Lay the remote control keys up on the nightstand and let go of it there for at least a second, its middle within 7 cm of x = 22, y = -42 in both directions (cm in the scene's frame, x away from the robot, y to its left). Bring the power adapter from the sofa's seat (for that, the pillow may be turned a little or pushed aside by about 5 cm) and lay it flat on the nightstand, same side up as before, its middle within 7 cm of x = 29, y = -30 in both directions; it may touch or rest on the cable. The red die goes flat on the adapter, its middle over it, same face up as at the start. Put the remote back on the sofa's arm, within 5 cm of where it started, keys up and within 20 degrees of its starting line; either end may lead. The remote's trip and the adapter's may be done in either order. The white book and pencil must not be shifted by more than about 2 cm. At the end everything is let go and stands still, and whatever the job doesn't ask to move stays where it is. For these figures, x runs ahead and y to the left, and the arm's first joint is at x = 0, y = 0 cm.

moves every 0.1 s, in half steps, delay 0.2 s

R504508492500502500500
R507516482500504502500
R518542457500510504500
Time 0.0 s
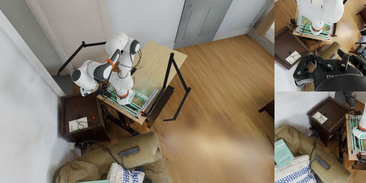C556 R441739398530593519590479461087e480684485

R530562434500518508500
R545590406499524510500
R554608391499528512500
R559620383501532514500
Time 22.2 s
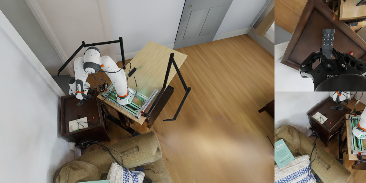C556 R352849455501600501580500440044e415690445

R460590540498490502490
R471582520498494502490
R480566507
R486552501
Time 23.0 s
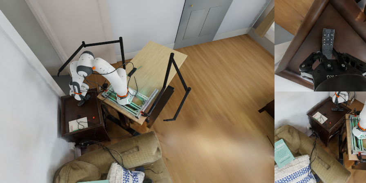C556 R346866462502600501582499443044e400703450

R492518506
R494514506
R494514506
R494514504
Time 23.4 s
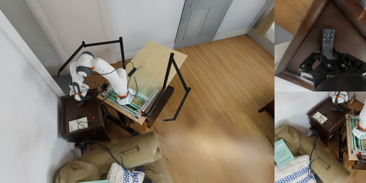C556 R346867462502600501582499443044e399704450

R496512504
R498510504
R498506502
hold
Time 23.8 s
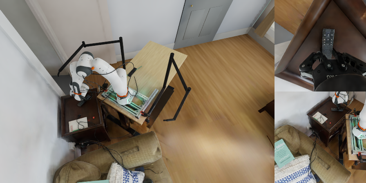C556 R345868462501600500583499444044e399705451

hold
R498504500500498500533
R500504500500498500533
R500504500500500500533
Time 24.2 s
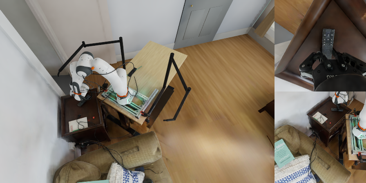C556 R345868462501600500583499444044e398705451

R502502500500500500525
R502498500500500500516
R502496498500500500507
R500494498
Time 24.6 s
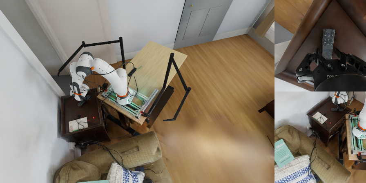C556 R345869463501600500583500444077e398706451

R500496498
R502496500
R502496500
R502496500
R502496500
R502496500
R502482500
R502470500
R504434496
R512404493
R530384470500494496500
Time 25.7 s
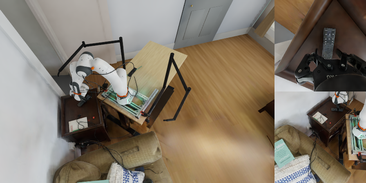C556 R343867462499600500583501444077e400703451

R543374446500488494500
R567394406502476494500
R585418377502468494500
R600442355502464494500
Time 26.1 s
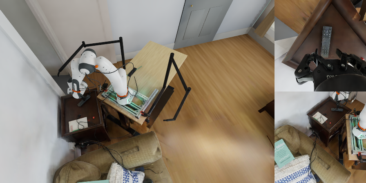C556 R344851456498600499586501449077e410694448

R607458348502462494500
R607466346502462496500
R605466350504462496500
R600468357504456498500
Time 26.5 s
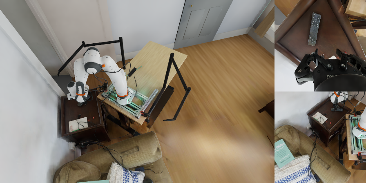C556 R357845433500600499595500469077e421686441

R598468363502450500500
R595470371502442500491
R593472379502436500491
R593474383502430500489
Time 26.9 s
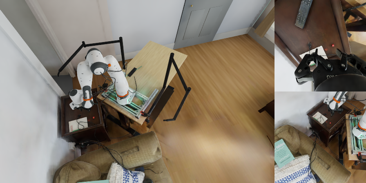C556 R370841409500600499600500494074e430683435

R593474387504426498495
R592476389504424498490
R594476389504424498494
R596478393504424498490
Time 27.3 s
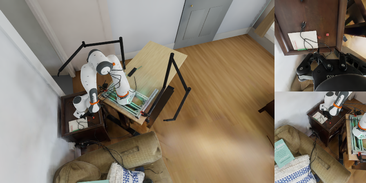C556 R383838389500600498595501530063e436681432

R596478395506424498495
R596480399506424500491
R596480399506424500494
R602484406506424500490
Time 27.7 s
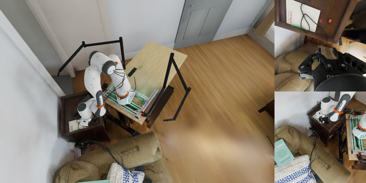C556 R398835372500600498577502564051e441680429

R603486412506424500494
R603490422508424502491
R600494430510424507500
R600498438512424509492
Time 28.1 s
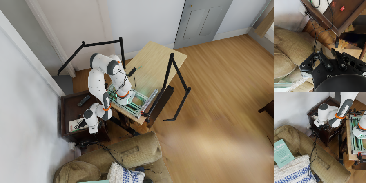C556 R414833357500600498547502588040e445680425

R602500440513426511495
R605504444513426513491
R607506446513426513494
R609510450513426513492
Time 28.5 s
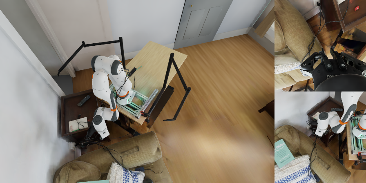C556 R430832348494600500509501600029e449680422

R611512454513426513495
R613512456513426513491
R615512458513426515495
R613514456511426515492
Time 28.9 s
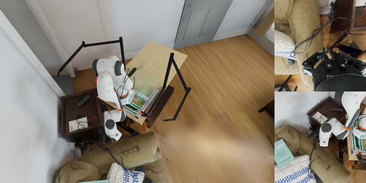C556 R448832341488599500471496596019e452681418

R613514454511426515500
R607518450511426515490
R601522444511428517495
R590530435511428517490
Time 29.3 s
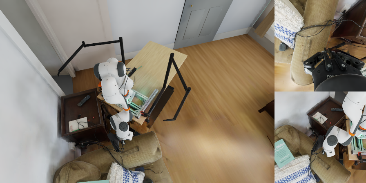C556 R466832335482598498438491578010e455684413

R582538427511428517495
R575550410517430521500
R572560396523434525500
R561570383524438527500
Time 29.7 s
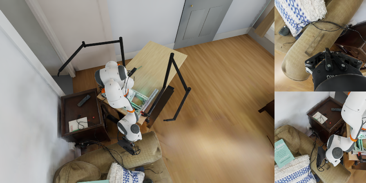C556 R480834327476597493415482549000e457689404

R551578375524442527500
R533580386523452525500
R516578397519462523500
R505564420513472519500
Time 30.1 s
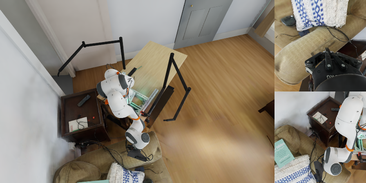C556 R489841312467594495407468518000e460700390

R500548438509480515500
R496532460505488512500
R493520474503494510500
R493512482501496510500
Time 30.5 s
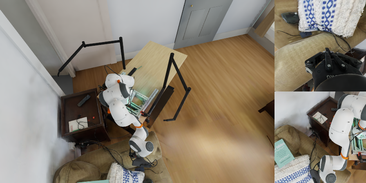C556 R491848303464593496407464506000e461710382

R491510487501498510500
R490510491501498510500
R492510492501498510500
R494510494500498508500
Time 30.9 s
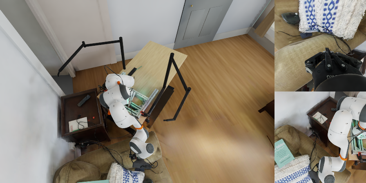C556 R491848302463593497407463505000e462713381

R498508494
R498504496
hold
hold
